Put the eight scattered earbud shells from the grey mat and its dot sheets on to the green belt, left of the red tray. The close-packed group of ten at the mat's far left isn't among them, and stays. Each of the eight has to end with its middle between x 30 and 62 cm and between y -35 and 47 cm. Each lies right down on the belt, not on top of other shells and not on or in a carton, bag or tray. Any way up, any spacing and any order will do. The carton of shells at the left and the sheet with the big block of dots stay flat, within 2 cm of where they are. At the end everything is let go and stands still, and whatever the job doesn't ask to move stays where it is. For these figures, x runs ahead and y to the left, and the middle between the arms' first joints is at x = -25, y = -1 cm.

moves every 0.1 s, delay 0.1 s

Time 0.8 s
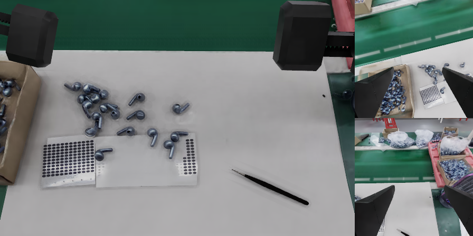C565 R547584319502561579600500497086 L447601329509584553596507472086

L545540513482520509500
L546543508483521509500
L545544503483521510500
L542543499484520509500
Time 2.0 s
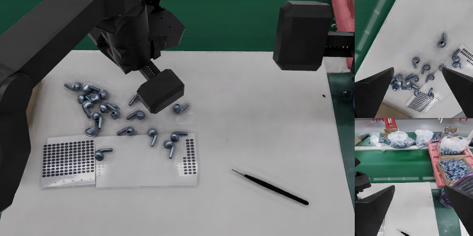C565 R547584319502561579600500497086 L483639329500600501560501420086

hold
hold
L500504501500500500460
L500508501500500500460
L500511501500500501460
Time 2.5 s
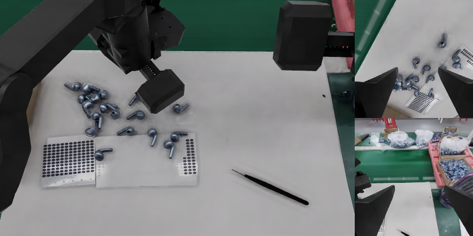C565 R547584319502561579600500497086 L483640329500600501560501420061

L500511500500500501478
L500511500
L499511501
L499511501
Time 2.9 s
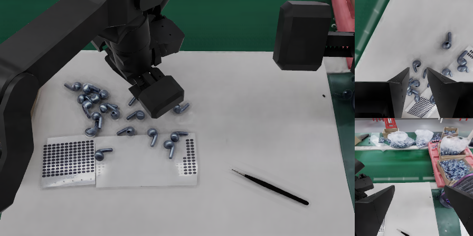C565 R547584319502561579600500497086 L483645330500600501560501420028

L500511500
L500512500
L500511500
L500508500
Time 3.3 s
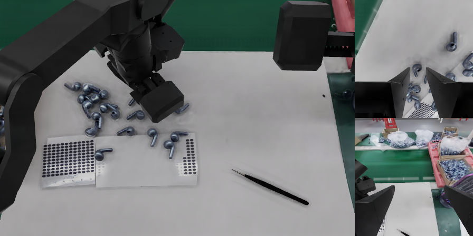C565 R547584319502561579600500497086 L483648330500600501560501420028

L500507500
L500507499
L499504500499500500490
L500502500499500500490
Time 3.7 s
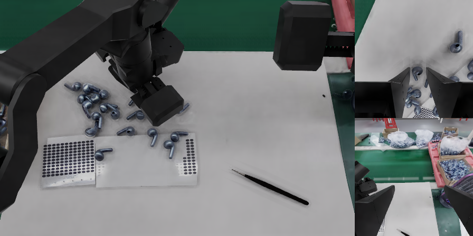C565 R547584319502561579600500497086 L483652330500600501560501420024

L500500500500500500489
L500499499500500500492
L500498500500500500493
L500496500500500500495
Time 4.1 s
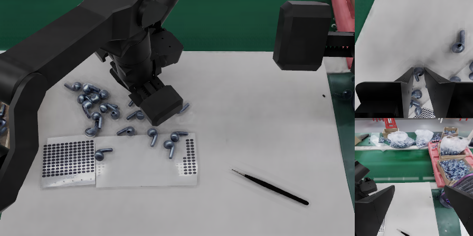C565 R547584319502561579600500497086 L482652330499600500560501420015

L500491500500500500495
L500487500500500500495
L500485500500500500504
L500485500
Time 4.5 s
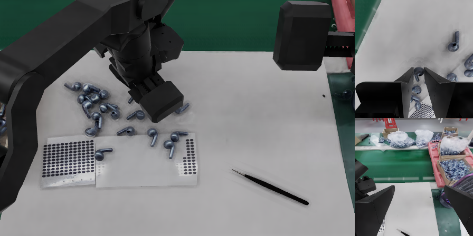C565 R547584319502561579600500497086 L482649330499600500560501420015

L500491500
L500497500
hold
hold
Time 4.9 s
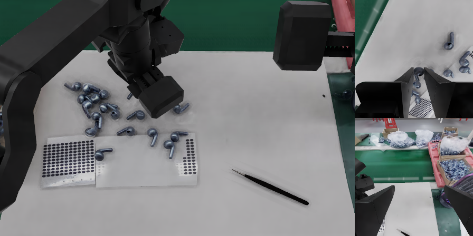C565 R547584319502561579600500497086 L483645330499600500560501420015

hold
L494501508502497499500
L479502530507490497500
L457503556512480494500
L433502574517472492500
L413499580521469492500
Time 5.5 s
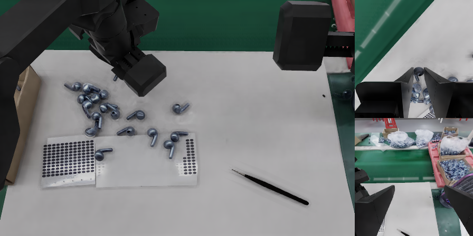C565 R547584319502561579600500497086 L475646341503600509570504429015

L400496574522468493500
L399492561521470495500
L412492543517476497500
L444494524511486498500
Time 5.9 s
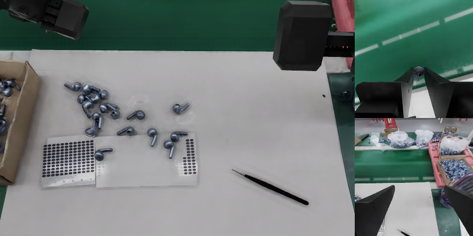C565 R547584319502561579600500497086 L437646370501592539594512469015

L477498509504494499500
L497499502
hold
hold
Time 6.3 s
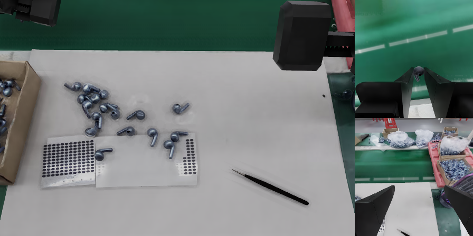C565 R547584319502561579600500497086 L423645376497588547598513482015

hold
hold
R498502502499499499500
R492509507495494496500
R483518513490488491500
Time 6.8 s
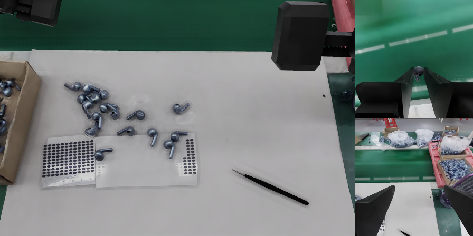C565 R547585320501562578600500499086 L423645376497588547598513482015

R474527518485482487500
R466536520482476485500
R460544519480471483500
R454550517478467481500
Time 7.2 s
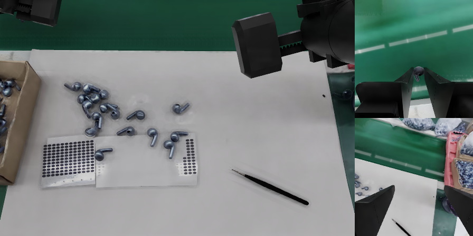C565 R535597326493578562595485528086 L423645376497588547598513482015

R450554512478464481500
R449556506478463482500
R451557500479463484500
R456553494480465486500
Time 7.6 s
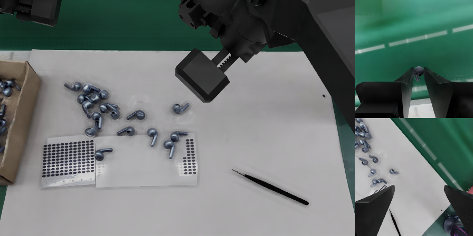C565 R515619330491595530563482575086 L423645376497588547598513482015

R462549490482468488500
R468540489485473491500
R477530490489479493500
R486518493494488496500
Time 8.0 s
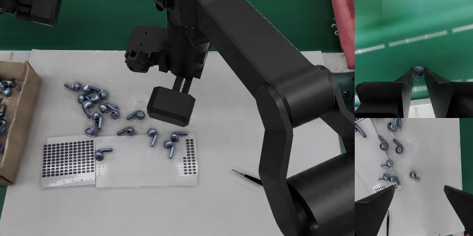C565 R501638325498600504525497597086 L423645376497588547598512482015

R495507498498495499500
hold
hold
hold
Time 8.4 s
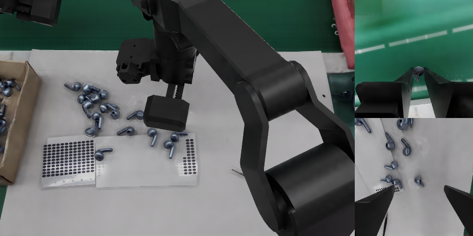C565 R499641324500600500518500598086 L423645376497588547598512482015

hold
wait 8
R500503500500499500460 L500504501
R500507500500498500460 L500510500
R501510500500498499460 L499512500
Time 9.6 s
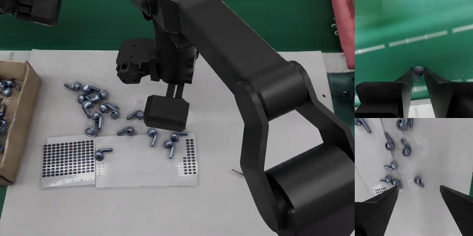C565 R499642324499600500517500599061 L423646376497588547598513482015

R501510500500498499478 L499512500
R501510499 L499511501
R500509499500498500500 L499512501
R500509499 L499509500
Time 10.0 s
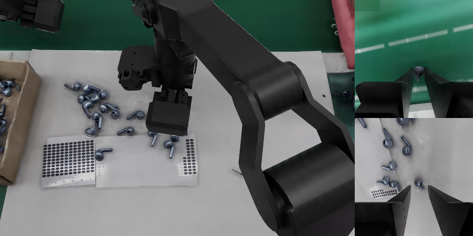C565 R499645324500600500514500599029 L423650376497588547598512482015

R500510499499498500500 L499507500
R500511500 L499507500
R501513500 L500506500
R500509499 L500504500
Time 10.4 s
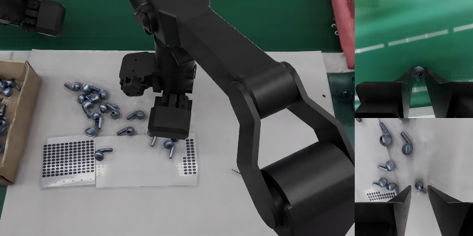C565 R499649324500600500512500599028 L423653376497588547598512482015

R500507499 L500503500
R499506500 L500503500
R500504500500500500490 L500503499500500500514
R500502499500500500490 L500501500500500500513
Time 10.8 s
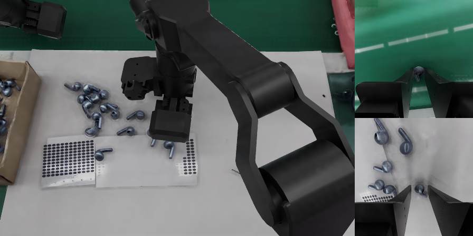C565 R499652324500600500512500599024 L423654376497588547598512482017

R500501499500500500490 L500498500500500500509
R500500499500500500492 L500496500
R500499499500500500493 L500494500
R500498499500500500495 L500492501
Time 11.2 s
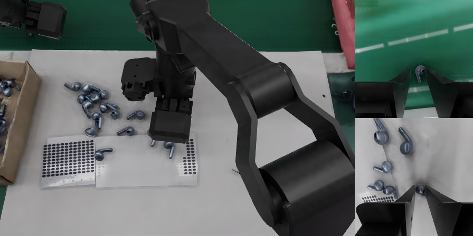C565 R499652324500600500512500599015 L423654376497588547598512482026

R500498500500500500495 L500491501
R500498500500500500495 L500495500
R500493500500500500505 L500493500
R500488500 L500491500
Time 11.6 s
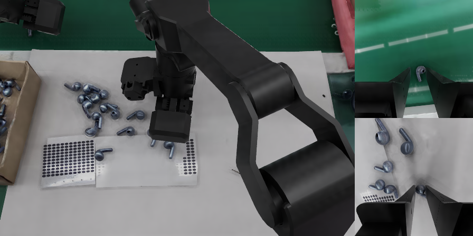C565 R499651324500600500512500599015 L423651376497588547598512482026

R500485500 L500488500
R500485500 L500489500
R500491501 L500493500
R500497500 L500497500
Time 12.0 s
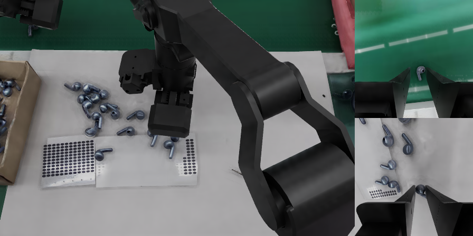C565 R499646324500600500512500599015 L423647376497588547598512482026

hold
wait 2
R507502514503506501500
R528504548510522505500
R559504587518541510500
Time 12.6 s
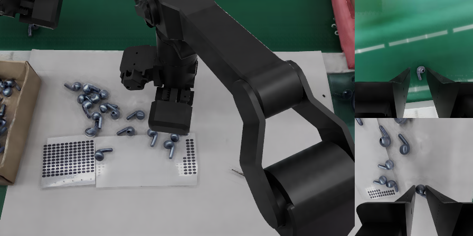C565 R501646328498600503518497598015 L423647376497588547598512482026

R592501608525554513500
R614497602527556513500
R612494579524548511500
R579494547516531508500
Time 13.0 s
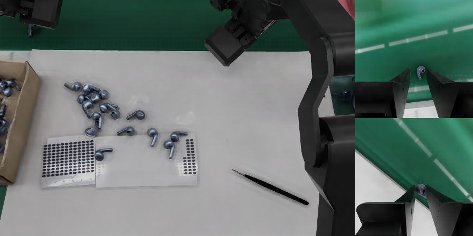C565 R538648367498593537579478558015 L423647376497588547598512482026

R533496518507512504500
R504499504
R498500500
hold
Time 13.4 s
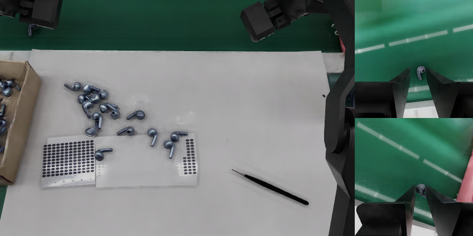C565 R552647375502589546589477540015 L423647376497588547598512482026

hold
hold
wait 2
L512501495498504501500
L543503481493515504500
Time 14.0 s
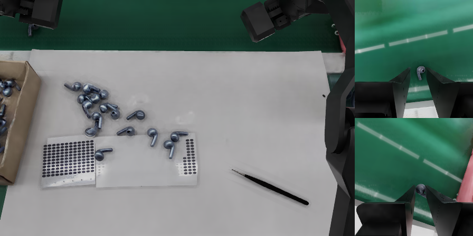C565 R552647375502589546589477540015 L423647376497588547598513482026

L580505459486530507500
L604506436481542510500
L606504416480548511500
L595500405480549511500
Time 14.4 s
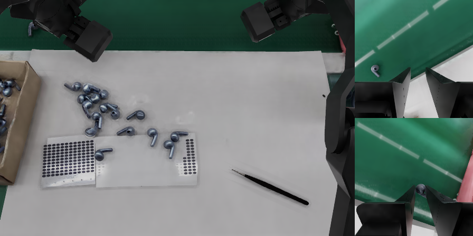C565 R552647375502589546589477540015 L449648362504595531584514447026

L574498405481546511500
L550496419485538509500
L526496448491524506500
L509498479496509502500
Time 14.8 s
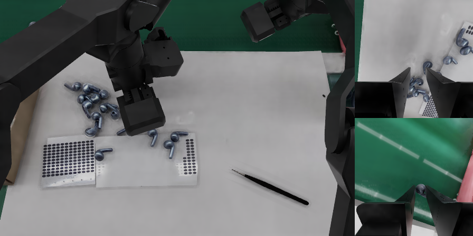C565 R552647375502589546589477540015 L482646324501600502530502404026

L501499496
hold
hold
hold
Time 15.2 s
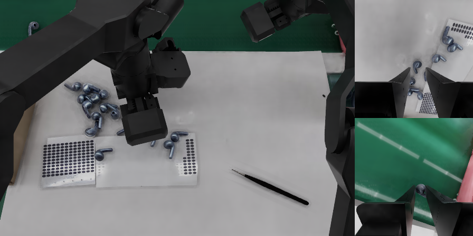C565 R552647375502589546589477540015 L483646321500600500526500403026

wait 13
R499506500 L500505500
R499511501 L500510501
R500515501 L500513501
R500514500 L500514500
R501514500 L500510500
